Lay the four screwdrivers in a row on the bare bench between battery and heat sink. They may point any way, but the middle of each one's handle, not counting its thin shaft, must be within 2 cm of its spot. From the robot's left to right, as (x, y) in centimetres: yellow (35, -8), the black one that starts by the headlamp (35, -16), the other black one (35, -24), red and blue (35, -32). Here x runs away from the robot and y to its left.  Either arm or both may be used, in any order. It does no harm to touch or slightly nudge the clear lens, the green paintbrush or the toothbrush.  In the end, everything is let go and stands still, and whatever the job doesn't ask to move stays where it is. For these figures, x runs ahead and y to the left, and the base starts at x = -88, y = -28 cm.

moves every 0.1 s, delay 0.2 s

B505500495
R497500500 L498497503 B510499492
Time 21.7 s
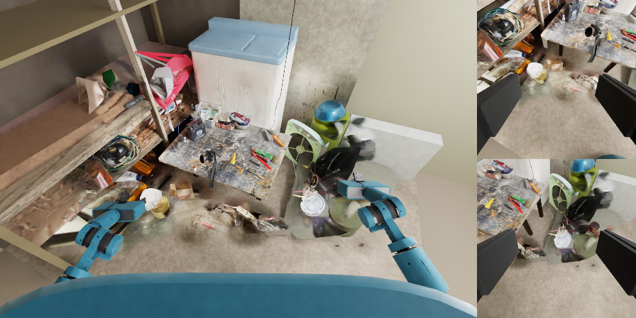C549 R608688386504566575600497497072e611650254 L393700370498566575600500503072e390654238 E500548

R497500500 L497496503 B515499489
R497500500 L498497502 B518499487
L499498503 B519498486
L499498503 B519498485
L499498501 B519498485
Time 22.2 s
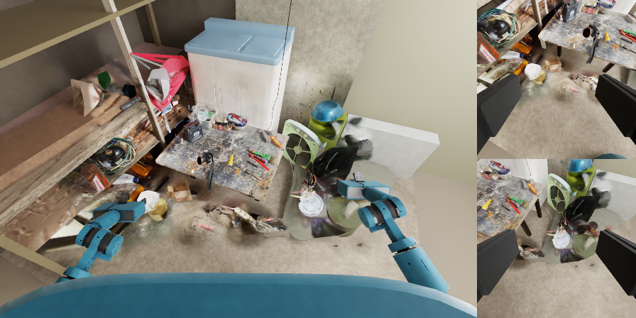C549 R609688386504566575600497497072e611650254 L393700370498566575600500503072e390654238 E500548

B519498485
B519498486
B519498486
B519498486
B519497486
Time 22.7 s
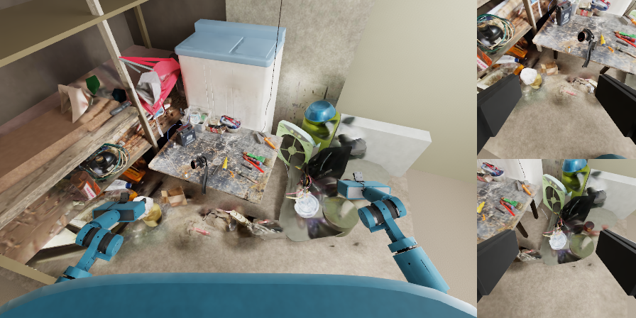C549 R609688386504566575600497497072e611650254 L393700370498566575600500503072e390654238 E500548

B519497485
B519497485
B520498485
B520498485
B520498486
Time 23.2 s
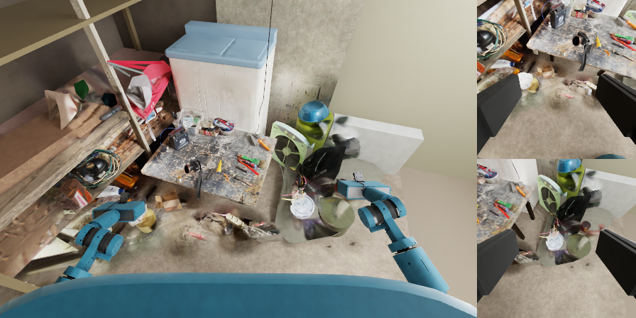C549 R609688386504566575600497497072e611650254 L393700370498566575600500503072e390654238 E500548

B519498486
B519498486
B519498486
B519498485
B519497485
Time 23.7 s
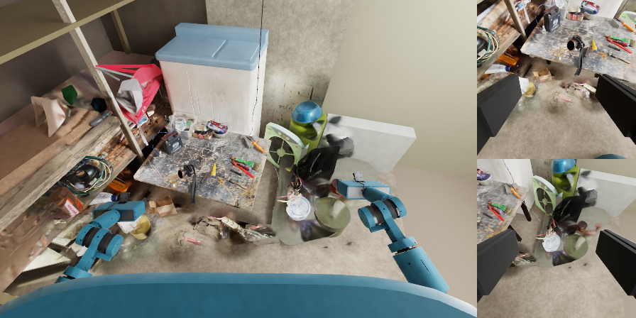C549 R609688386504566575600497497072e611650254 L393700370498566575600500503072e390654238 E500548

B519497485
B519497485
B519498486
B519498486
B519498486
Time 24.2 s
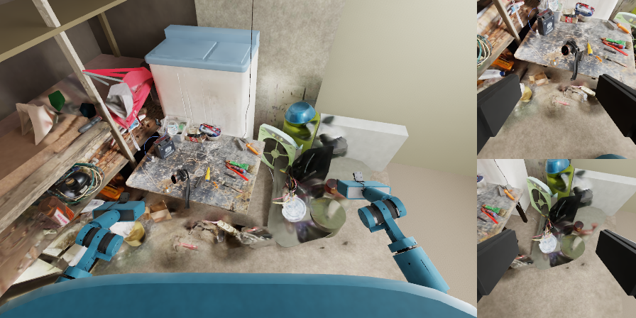C549 R609688386504566575600497497072e611650254 L393700370498566575600500503072e390654238 E500548

B519498485
B520498485
B520498485
B520498486
B519498486
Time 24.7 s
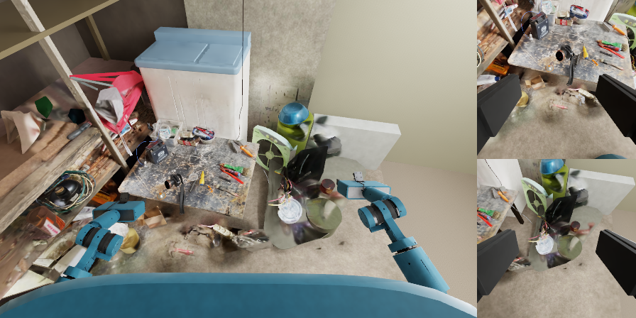C549 R609688386504566575600497497072e611650254 L393700370498566575600500503072e390654238 E500548

B519498486
B519498485
B519497485
B519497485
B519497486
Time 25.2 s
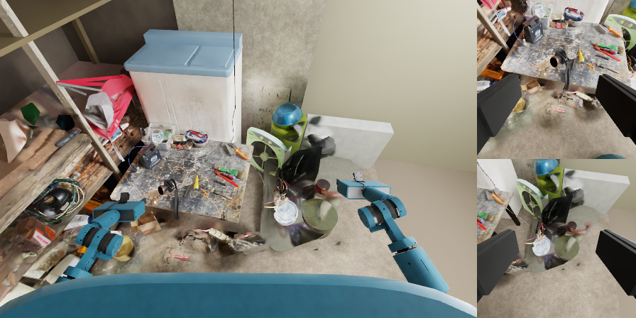C549 R609688386504566575600497497072e611650254 L393700370498566575600500503072e390654238 E500548

B519498486
B519498485
B520498485
B520498485
B520498486
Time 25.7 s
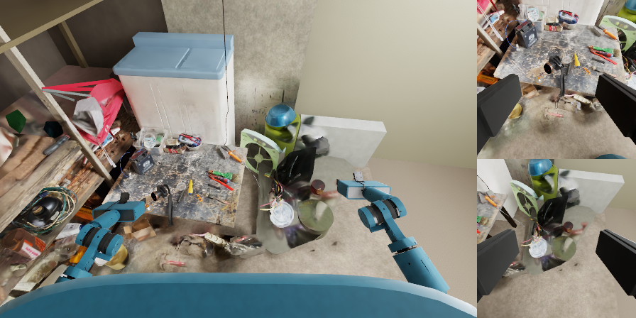C549 R609688386504566575600497497072e611650254 L393700370498566575600500503072e390654238 E500548

B519498486
B519498486
B519498485
B519498485
B519498485
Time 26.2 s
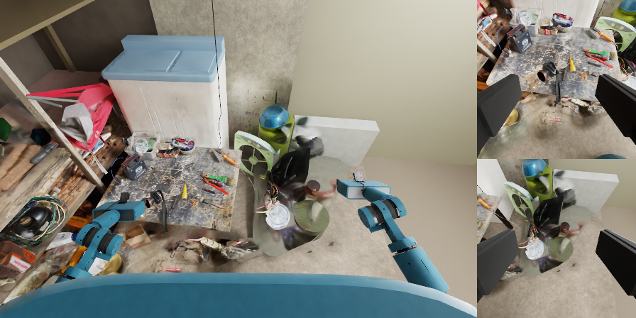C549 R609688386504566575600497497072e611650254 L393700370498566575600500503072e390654238 E500548

B519498485
B519498486
B520498486
B520498486
B520498485
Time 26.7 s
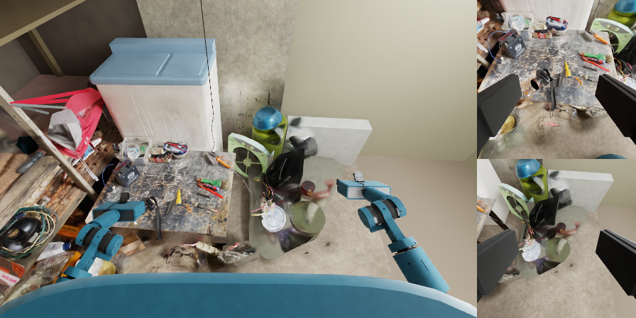C549 R609688386504566575600497497072e611650254 L393700370498566575600500503072e390654238 E500548

B520498485
B519498485
B519498486
B519498486
B519498486
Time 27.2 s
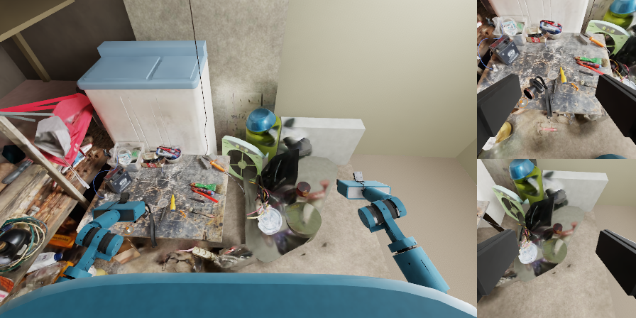C549 R609688386504566575600497497072e611650254 L393700370498566575600500503072e390654238 E500548

B519498485
B519498485
B519498485
B520498485
B520498485
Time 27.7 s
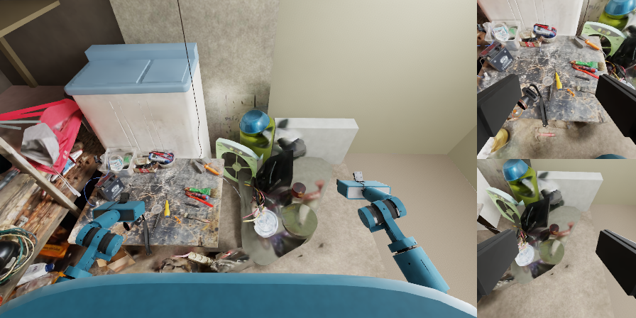C549 R609688386504566575600497497072e611650254 L393700370498566575600500503072e390654238 E500548

B520498486
B520498486
B519498486
B519498485
B519498485
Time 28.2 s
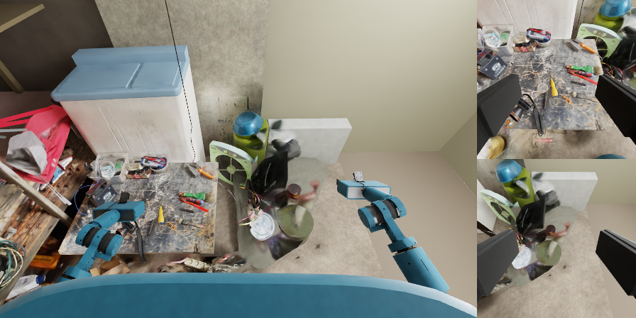C549 R609688386504566575600497497072e611650254 L393700370498566575600500503072e390654238 E500548

B519498485
B519498486
B520498486
B520498486
B520498485
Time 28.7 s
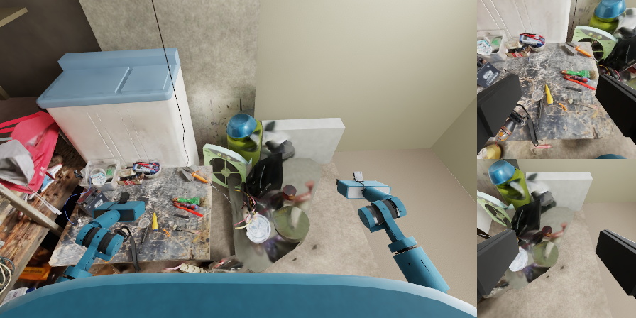C549 R609688386504566575600497497072e611650254 L393700370498566575600500503072e390654238 E500548

B520498485
B519498485
B519498485
B519498486
B519498486
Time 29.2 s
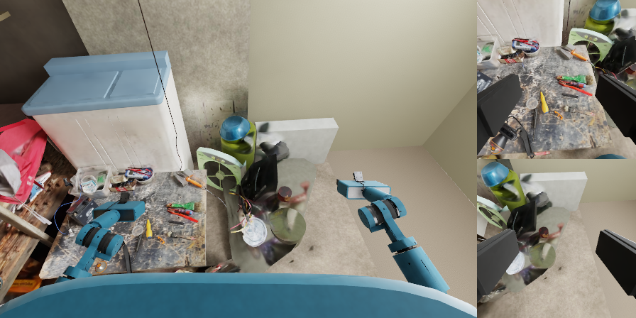C549 R609688386504566575600497497072e611650254 L393700370498566575600500503072e390654238 E500548

B519498486
B519498486
B520498485
B520498485
B520498485
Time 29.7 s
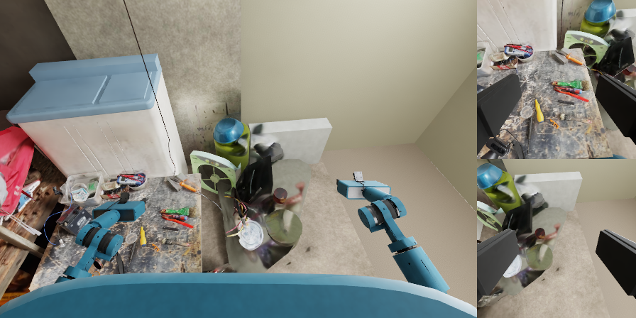C549 R609688386504566575600497497072e611650254 L393700370498566575600500503072e390654238 E500548

B520498485
B519498486
B519499486
B519499486
B519499486
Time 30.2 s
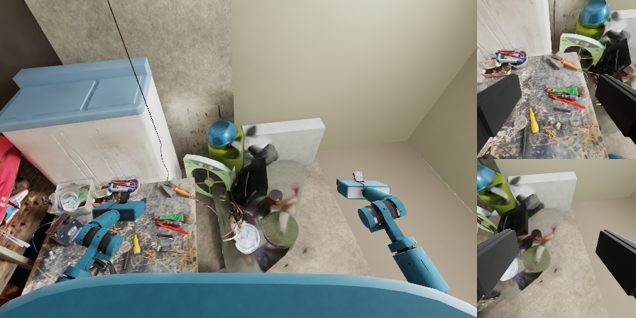C549 R609688386504566575600497497072e611650254 L393700370498566575600500503072e390654238 E500548

B520498485
B520498485
B520498485
B520498485
B519498486
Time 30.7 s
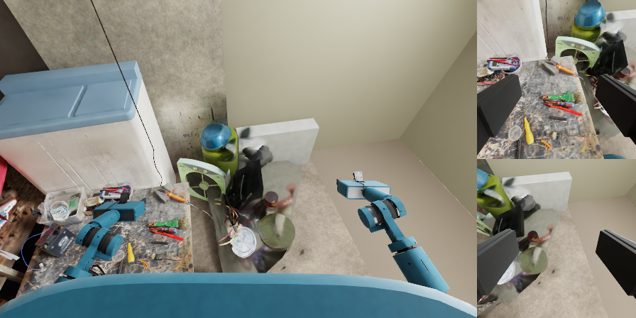C549 R609688386504566575600497497072e611650254 L393700370498566575600500503072e390654238 E500548

B519498486
B519498486
B519498486
B519498485
B520499485
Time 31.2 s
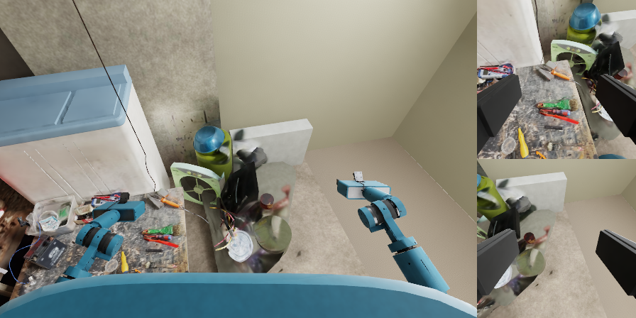C549 R609688386504566575600497497072e611650254 L393700370498566575600500503072e390654238 E500548

B520499485
B520499485
B520498486
B519498486
B519498486
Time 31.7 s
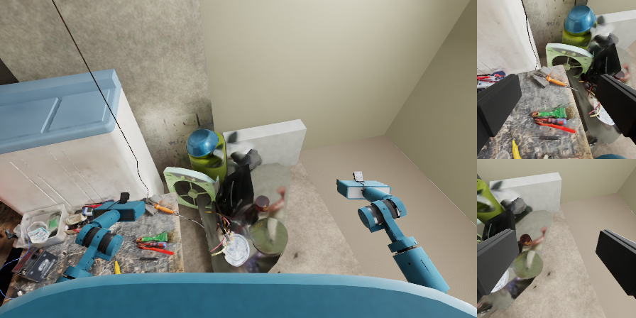C549 R609688386504566575600497497072e611650254 L393700370498566575600500503072e390654238 E500548

B519498485
B519498485
B520498485
B520499485
B520499486
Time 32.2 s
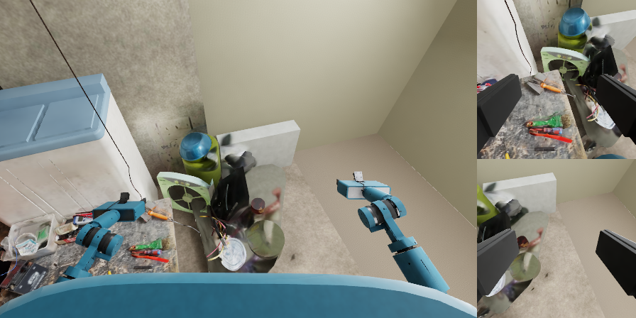C549 R609688386504566575600497497072e611650254 L393700370498566575600500503072e390654238 E500548

B520499486
B519498486
B519498486
B519498485
B519498485
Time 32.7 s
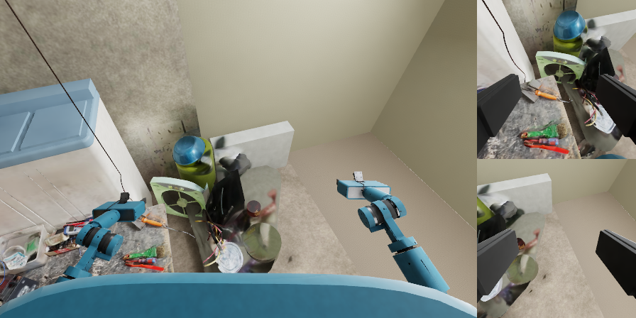C549 R609688386504566575600497497072e611650254 L393700370498566575600500503072e390654238 E500548

B520499485
B520499485
B515499490
B510499494
hold
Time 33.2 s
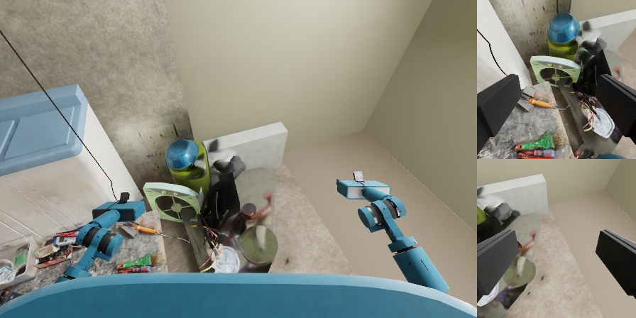C549 R609688386504566575600497497072e611650254 L393700370498566575600500503072e390654237 E500548

hold
hold
hold
L499505499e499500501
L496517496496500499500e497499502
L491534491492499499500e495499505
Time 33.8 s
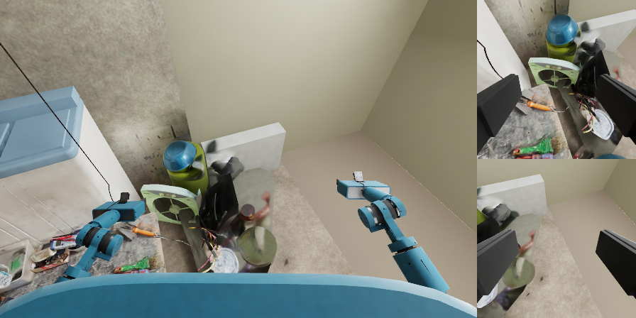C549 R609688386504566575600497497072e611650254 L393700371498566575600500503072e390653238 E500548

L486548487490498499500e493498506
L480560480487498498500e490498507
L473567472485496497500e488497509
L467571464483494496500e487496510
L462572456482492496500e486496511
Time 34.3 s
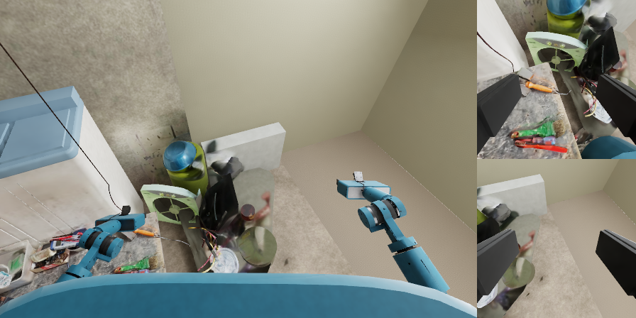C549 R609688386504566575600497497072e611650254 L387724363499579562600498505072e386653241 E500548

L457569449482490496500e485495512
L455565441482488495500e484495512
L455558437483486495500e484494512
L456550434484485496500e485494512
L459541433485485496500e486494511
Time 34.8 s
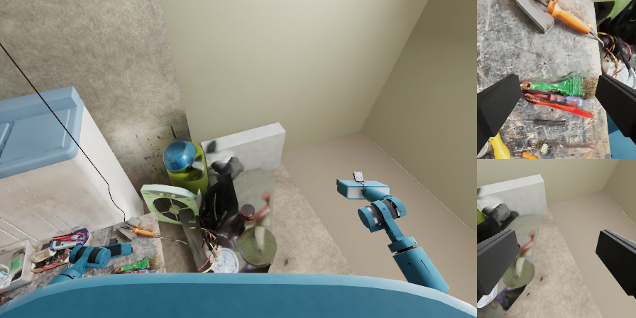C549 R609688386504566575600497497072e611650254 L366761335498595532597494525072e379650246 E500548

L463532435486484496500e487494511
L468524441488484497500e488494510
L474518449490486498500e490495508
L481512457493489498500e492496506
L487507469495492499500e494497502
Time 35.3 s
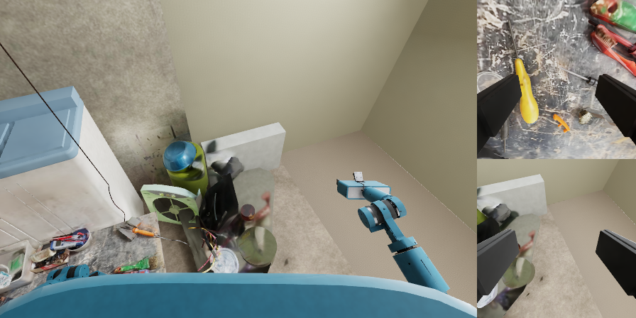C549 R609688386504566575600497497072e611650254 L347779301500600506585497552072e372648251 E500548

L492504481497495500500e496498502
L496501494e498499502
hold
hold
hold
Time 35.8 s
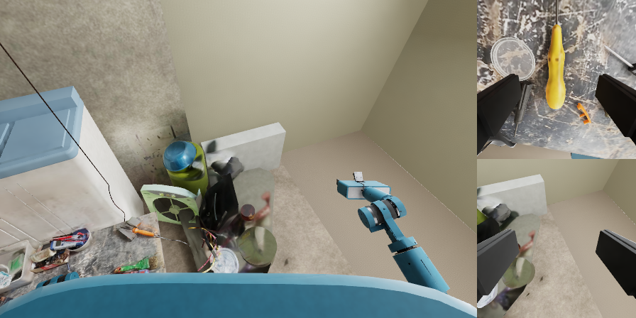C549 R609688386504566575600497497072e611650254 L342782290500600499579500561072e370646253 E500548

hold
L500504499500500499472
L499508499500501499472
L499508500500501500484
L499507500
L499506500
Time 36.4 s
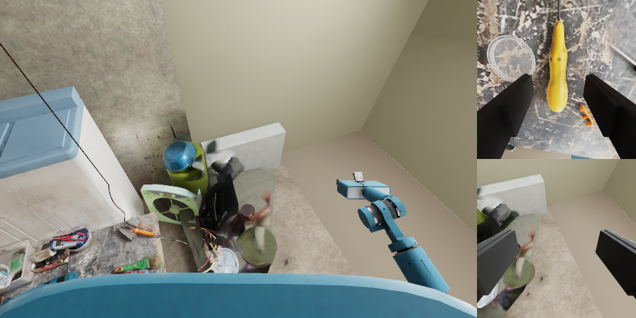C549 R609688386504566575600497497072e611650254 L342785289501600500580499561048e369645259 E500548

L500505500
L500505500
L500506500
L500506500
L499505500
